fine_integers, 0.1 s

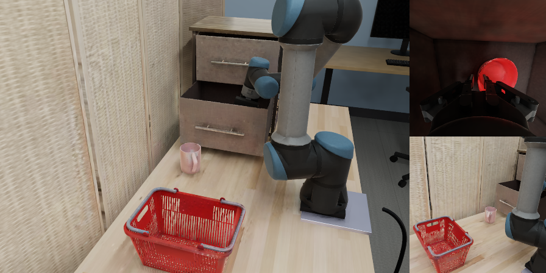R 347 -300 95, 20 1 -98, 98 2 20, 24. Camera 95 1011 752, 26 -85 -46, -95 -30 0
34719,-29994,9538,20996,21356,2298,2374

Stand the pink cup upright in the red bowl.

34479,-30112,15990,20945,21311,2217,2387
